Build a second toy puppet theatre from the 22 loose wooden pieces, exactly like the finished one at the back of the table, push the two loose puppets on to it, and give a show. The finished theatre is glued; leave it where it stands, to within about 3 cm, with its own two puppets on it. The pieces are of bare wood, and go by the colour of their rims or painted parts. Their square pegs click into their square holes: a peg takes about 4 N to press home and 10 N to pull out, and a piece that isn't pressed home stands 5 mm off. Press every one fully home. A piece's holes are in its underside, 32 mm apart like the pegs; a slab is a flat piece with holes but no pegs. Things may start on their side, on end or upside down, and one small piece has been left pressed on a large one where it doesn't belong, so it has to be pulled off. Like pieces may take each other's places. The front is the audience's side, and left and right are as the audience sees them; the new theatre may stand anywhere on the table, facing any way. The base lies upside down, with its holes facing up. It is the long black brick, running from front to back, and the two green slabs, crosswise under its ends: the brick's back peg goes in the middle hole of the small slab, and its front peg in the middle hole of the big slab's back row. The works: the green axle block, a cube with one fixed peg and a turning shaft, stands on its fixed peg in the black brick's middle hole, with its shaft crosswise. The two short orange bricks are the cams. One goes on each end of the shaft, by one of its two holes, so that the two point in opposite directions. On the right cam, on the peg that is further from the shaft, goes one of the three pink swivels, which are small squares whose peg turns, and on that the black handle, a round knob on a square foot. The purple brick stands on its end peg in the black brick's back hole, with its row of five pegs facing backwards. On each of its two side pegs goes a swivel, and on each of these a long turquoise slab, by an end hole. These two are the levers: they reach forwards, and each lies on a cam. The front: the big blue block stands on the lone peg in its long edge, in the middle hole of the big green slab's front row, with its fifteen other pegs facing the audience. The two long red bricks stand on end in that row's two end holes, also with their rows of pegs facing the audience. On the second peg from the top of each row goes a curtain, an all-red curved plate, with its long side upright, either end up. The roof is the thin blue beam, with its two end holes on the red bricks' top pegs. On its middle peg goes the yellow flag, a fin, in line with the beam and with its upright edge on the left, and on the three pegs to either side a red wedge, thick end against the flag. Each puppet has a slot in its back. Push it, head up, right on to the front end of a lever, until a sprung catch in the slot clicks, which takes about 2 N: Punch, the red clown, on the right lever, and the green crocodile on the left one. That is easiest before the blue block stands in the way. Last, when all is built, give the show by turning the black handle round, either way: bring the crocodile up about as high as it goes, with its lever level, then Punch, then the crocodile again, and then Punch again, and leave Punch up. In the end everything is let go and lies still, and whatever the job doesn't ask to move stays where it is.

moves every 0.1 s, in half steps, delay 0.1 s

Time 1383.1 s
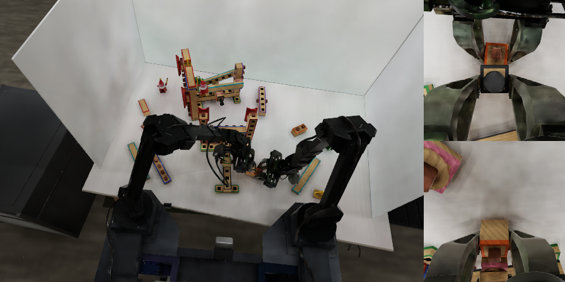C560 R546746352450585515531501595031 L540736353543590489477499403031

R503502487
R503502487
R503500487
R503500487
R503500487
R504500489
R503502487
R503502485
R504500489
R503500487
R506500488
R504500489
R505502486
R503502487
R505502486
R506500488
R503502487
R503502487
R503500487
R503500487498500500525 L502498500502502500525
R504500489498500500525 L500500500500500500525
R503500487496502501521 L500500500500500500521
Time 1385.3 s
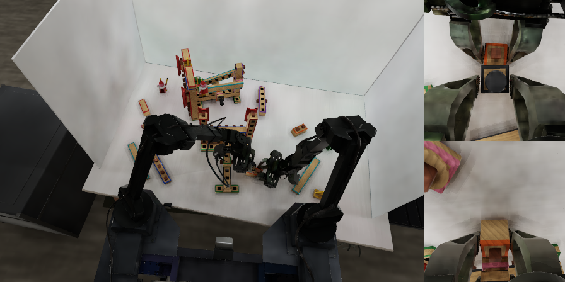C560 R546746352450585515531501595043 L540736352542590488476498403043

R503500487 L496502511
R502500489 L496500517
R503500487 L496500517
R501500487 L498500517
R500498490 L495502515
R499498488 L496500517
R506488488 L496500517
R509476488500502500500 L496500519503496497500
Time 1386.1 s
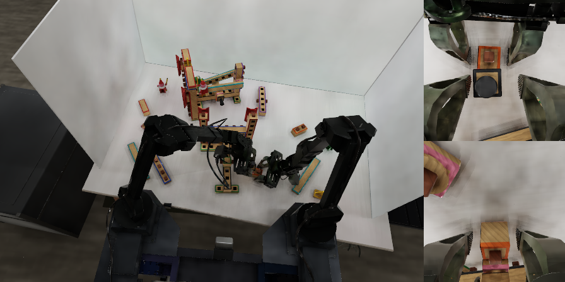C560 R547746352450586514531502595054 L540736351542590486475497403055

R510474489 L498498519503496497500
R509470488 L495500515
R507466488 L495502514
R507464486 L495500514
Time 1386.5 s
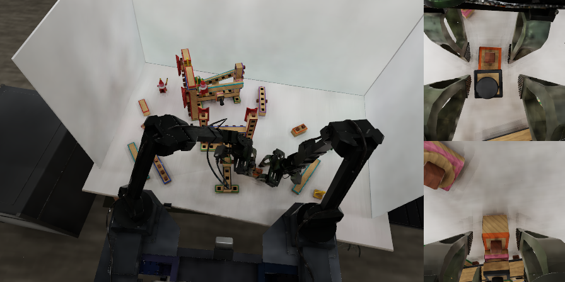C560 R548742352450586515533502594054 L540736351542590487474498403055

R511466485500500500500 L493502514
R512468481 L495500514
R516468480499502502500 L495500515
R517466484 L495500515
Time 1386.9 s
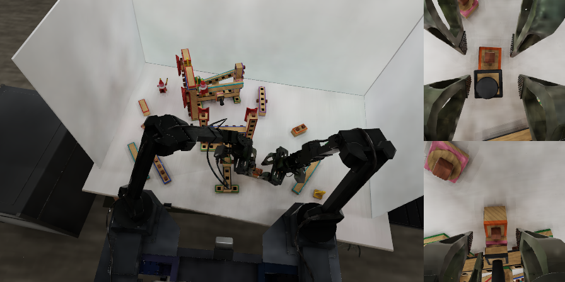C560 R550737351451586516534502594054 L540736351542590487474498403055

R511478485 L495500514
R513480485 L495500514
R514478482500494498500 L495500514
R519474483501494498500 L493502514
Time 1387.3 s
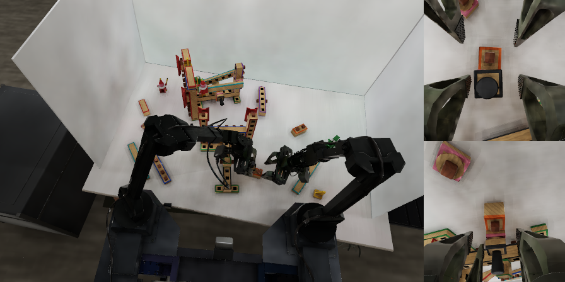C560 R553732350450585516535503594054 L540736351542590487474498403055

R521474483503492497500 L495500514
R521474483503492497500 L495500514
R515480484501494498500 L495502514
R514482491505490497500 L495500514
